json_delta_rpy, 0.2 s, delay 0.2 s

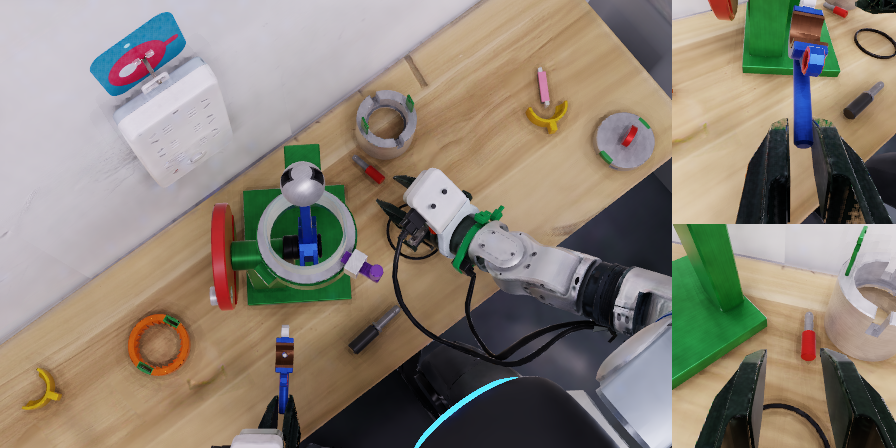R 287 -143 52, 85 24 -46, 27 -96 1, 28. L 165 101 90, 66 -61 -44, -61 -78 15, 10. Camera 127 59 1050, 17 -12 -98, -60 -80 0

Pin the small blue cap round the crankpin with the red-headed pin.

{"right": {"position": {"x": 4.3, "y": -2.8, "z": -1.0}, "rotation": {"roll": 0.6, "pitch": -0.1, "yaw": -1.8}, "grip": 0.34}, "left": {"position": {"x": -0.9, "y": 2.2, "z": 0.8}, "rotation": {"roll": -0.6, "pitch": 0.1, "yaw": 1.4}, "grip": 0.00}}
